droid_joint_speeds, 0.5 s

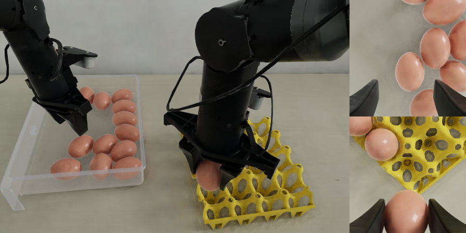R joints 41 107 -79 1 64 77, 276 -57 119, 1 2 -100, -59 -80 -2, 42. L joints -10 122 -94 -8 65 31, 420 197 93, 2 -12 -99, -60 -79 9, 56. Camera 14 3 457, 75 -1 -66, -1 -100 1

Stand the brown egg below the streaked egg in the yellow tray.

[-0.06, 0.14, 0.11, 0.00, -0.22, -0.05, 0.63, 0.00, 0.22, -0.03, -0.01, -0.06, 0.02, 0.44]
